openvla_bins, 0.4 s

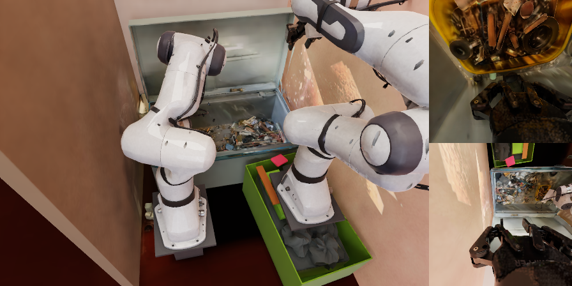R 289 -333 910, -5 36 93, -98 15 -11, 56. L -274 33 1396, -28 63 72, 1 75 -66, 36. Camera 1138, -1 -65 -76

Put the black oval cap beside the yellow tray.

128 128 128 128 128 128 163 127 138 139 128 128 128 0
